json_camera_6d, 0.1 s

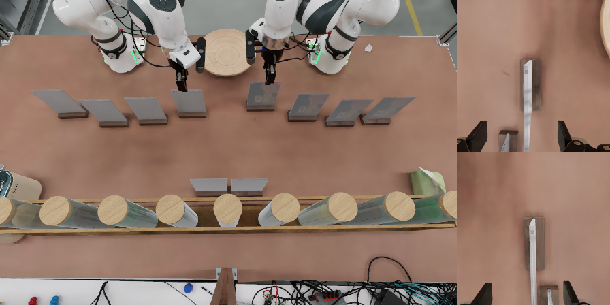R -170 -273 963, 0 35 94, 1 94 -35, 75. L 151 -303 976, 0 35 94, -2 -94 35, 76. Camera 1046, 0 -35 -94
{"right": {"position": [-0.170, -0.273, 0.963], "rotation": [1.000, -0.013, 0.006, 0.014, 0.936, -0.352], "gripper": 0.075}, "left": {"position": [0.151, -0.303, 0.976], "rotation": [-1.000, 0.015, -0.004, -0.015, -0.935, 0.353], "gripper": 0.076}}

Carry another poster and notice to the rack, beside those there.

{"right": {"position": [-0.169, -0.259, 0.987], "rotation": [1.000, -0.013, 0.006, 0.015, 0.938, -0.346], "gripper": 0.075}, "left": {"position": [0.152, -0.293, 1.000], "rotation": [-1.000, 0.013, -0.004, -0.014, -0.937, 0.350], "gripper": 0.075}}
